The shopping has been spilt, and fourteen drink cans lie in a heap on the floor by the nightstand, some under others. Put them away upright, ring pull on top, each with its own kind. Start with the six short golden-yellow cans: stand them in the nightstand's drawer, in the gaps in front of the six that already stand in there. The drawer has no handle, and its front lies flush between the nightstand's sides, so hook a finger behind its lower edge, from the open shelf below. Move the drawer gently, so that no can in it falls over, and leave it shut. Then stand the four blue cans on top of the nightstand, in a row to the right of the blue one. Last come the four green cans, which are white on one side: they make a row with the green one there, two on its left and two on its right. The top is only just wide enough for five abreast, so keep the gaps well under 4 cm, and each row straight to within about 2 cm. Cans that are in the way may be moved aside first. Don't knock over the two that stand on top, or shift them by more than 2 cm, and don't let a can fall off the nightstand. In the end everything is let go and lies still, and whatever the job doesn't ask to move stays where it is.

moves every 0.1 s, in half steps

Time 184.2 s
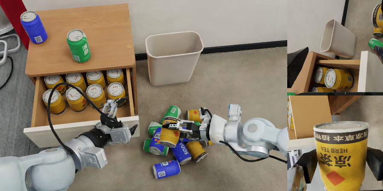C560 R518709337419553527553584492065e636617267 L494677336557536574528576441095e372612255

R471432528497524532490 L542540452512488474500
R474438524497520528490 L538538456510490475500
R474446520498516524490 L532536463505492481500e535550556
R479454517499514518490e503512492 L525528474505492485500e539530559
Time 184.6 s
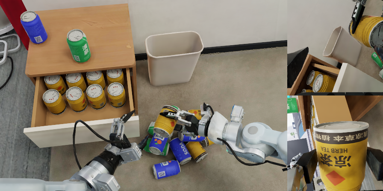C560 R514699342416539538535592483065e636618265 L501682329555520581545575451095e376624264

R485470508500508510490e503512492 L515520482503496492500
R487472506500506510490 L510520486503498494500
R489474508500508512490 L510512489505496493500e530508539
R487472508502506511490 L512516488503496492500e539502549
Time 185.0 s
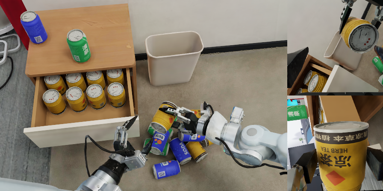C560 R513695344416534543528594480065e637619265 L503684327554514583550574455095e382628271

R487476504501504508490 L512512490503498494500
R487474506501504508490 L507512493501498494500
R487474506501504508490 L507512493501498494500e529504531
R487476506501504508490 L507508493503498494500e536500538
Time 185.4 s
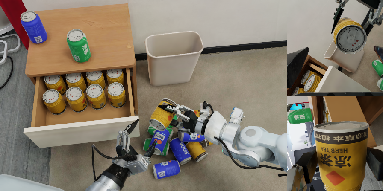C560 R512692345416531545523595478065e636619265 L505685325552510585555572458095e387630277

R487476506501504508490 L509508493503498496500
R489482502501502506490 L505508497
R490486498 L502506498
R492490499
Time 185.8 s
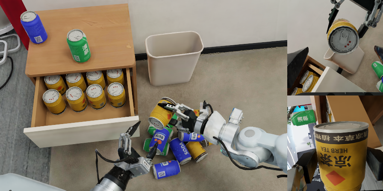C560 R511691346416529547520595478065e636619265 L506686324552508585556572459095e390630280

R492490501
R494490501
R494490501e501506496
R496492501
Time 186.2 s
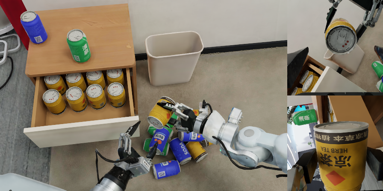C560 R510690346416528547520596478065e636620265 L506686324552508585556572459095e390630280

R498496498
hold
hold
hold
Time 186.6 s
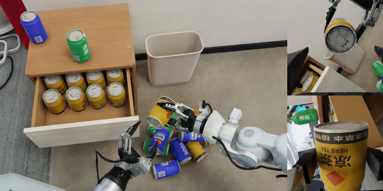C560 R510689346416528547520596478065e636620265 L506686324552508585556572459095e390630280

hold
hold
hold
L511504520500502500500
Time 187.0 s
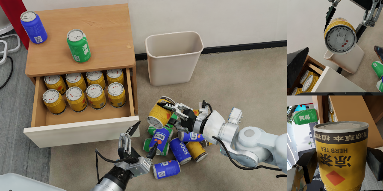C560 R510689346416528547520596478065e636620265 L506687325552509585556572458095e391630280

L521506542
L528504551
L528502549e541478537
L524502538500502500488e541472537
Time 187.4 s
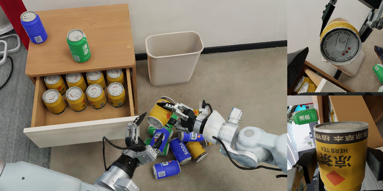C560 R510689346416528547520596478065e636620265 L511688334552509585556571458094e396629285

L521498532502502500488
L511502520502502500460
L508502511500502500460
L503502505500500500460e513486510
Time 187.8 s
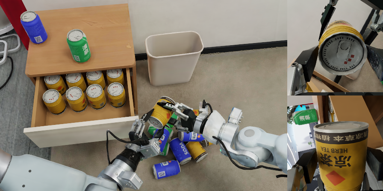C560 R510689346416528547520596479065e636620265 L514688337553509584555572458066e399627288

L500500502500500500460e513488510
L500500502500500500460
L500498502500500500460
R500500498500500500538
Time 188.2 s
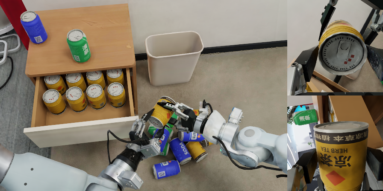C560 R510689346416528547520596479066e637620264 L514688337553509584555572458066e400626289

R503498496500500500538
R525498510500500500534 L485494483
R548502530500500498515 L471488465500502502490
R567510548503504494500 L460476473494506511490e462428473
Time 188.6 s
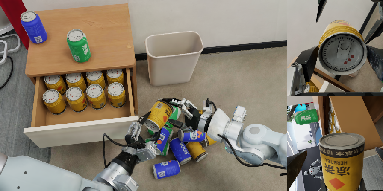C560 R514689347415528545520596479101e637620262 L510688334554511583553572456066e397621286

R569516550504506490500e508504477 L457462493489510518490e452386460
R562536545501510482500 L454444509489512520490
R552554539500512474500 L454442511489512520490
R543562531501512472500 L453438513489512520490
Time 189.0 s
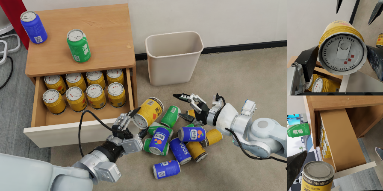C560 R525696355422538550531593478101e638620260 L500681334558529576537574444066e388598275

R542562531501512470500 L453440515489512520490
R540566529501514472500 L453440517491512521490
R540564527500514474500 L450442518490512523490
R541568525496516475500 L446448520490512523490
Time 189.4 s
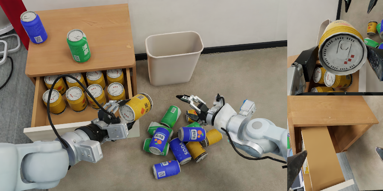C560 R532707361435551557546586476101e637621263 L491673335559547566519572433066e383579257

R542568527496518477500 L442450523490512523490
R541568525495518479500e491522521 L436460522488512524490
R543570523493520481500e491528521 L433462524488512524490
R542566525490522484500 L431472523488512524490e506468463
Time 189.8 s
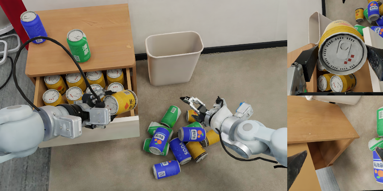C560 R539720365451561562553578466101e635625268 L478667337555564554499565424066e383568245

R542566527490522484500 L431480523488512526490e512474478
R544566528490524486500 L432488521488512524490
R544566526488526488500 L434492520488512524490
R544568526486526490500 L430504517488512524490
